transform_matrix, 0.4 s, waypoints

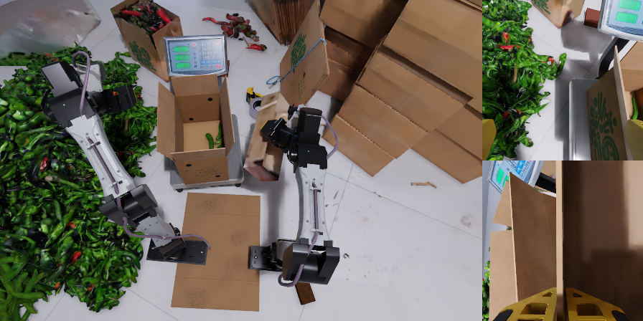R 354 -91 395, 64 58 -51, -8 -60 -79, 3. L 366 374 471, 74 5 -68, 20 -97 15, 94. Camera -116 -36 1073, 46 2 -89, 8 -100 2
right matrix: 0.766 -0.080 0.637 0.354 -0.546 -0.602 0.582 -0.091 0.338 -0.794 -0.505 0.395; gripper: 0.003
left matrix: 0.649 0.195 0.736 0.366 0.240 -0.970 0.046 0.374 0.722 0.146 -0.676 0.471; gripper: 0.094

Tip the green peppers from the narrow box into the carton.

right matrix: 0.777 -0.064 0.626 0.352 -0.441 -0.765 0.470 -0.117 0.449 -0.641 -0.622 0.336; gripper: 0.000
left matrix: 0.656 0.198 0.728 0.366 0.237 -0.970 0.050 0.374 0.716 0.140 -0.684 0.470
